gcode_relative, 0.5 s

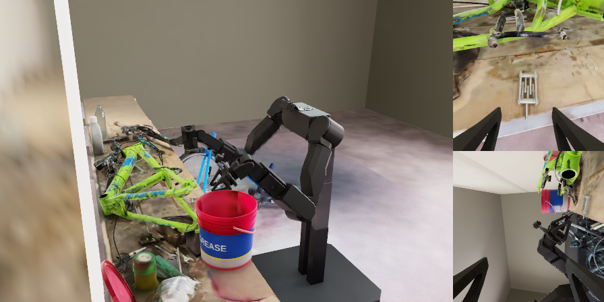R 664 -83 163, 20 96 19, -6 21 -98, 89. L 658 236 67, 80 -18 -57, -21 -98 2, 57. Base. Camera 1133 1677 776, -32 -88 -34, -94 35 0

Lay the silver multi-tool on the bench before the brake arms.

T1 G91 G1 X0.0 Y0.0 Z0.0 A0.0 B0.0 C0.0 S90.4
T2 G91 G1 X-4.5 Y6.9 Z4.1 A1.0 B-0.8 C0.2 S58.4
